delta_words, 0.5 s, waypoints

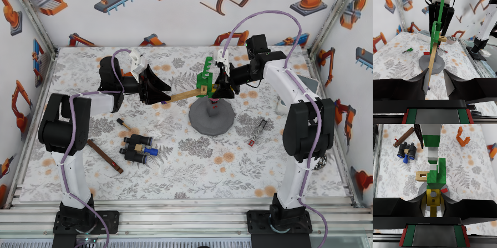R 103 782 583, -85 52 7, 8 0 100, 34. L -60 785 580, 100 -1 2, 2 -18 -98, 40. Camera 948, 1 87 50, 100 -1 0

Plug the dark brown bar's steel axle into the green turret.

R right 0 close 34 L left 14 down 10 near 7 tipnear 23 ccw 15 tipleft 4 open 1
